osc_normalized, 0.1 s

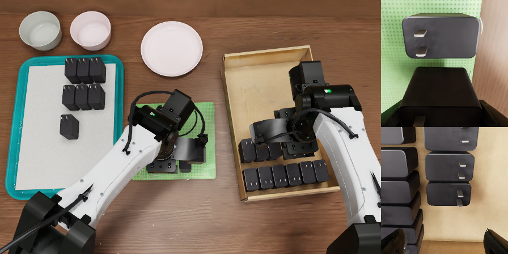R 339 -230 133, -1 -1 -100, 99 13 -1, 67. L 303 63 86, -1 2 -100, -100 0 1, 56. Camera 149 2 877, 28 0 -96, 1 -100 1

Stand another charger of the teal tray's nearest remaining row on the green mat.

[0.000, 0.000, 0.000, 0.000, 0.000, 0.000, -0.44, 0.000, 0.000, 0.000, 0.002, -0.005, -0.003, 0.13]
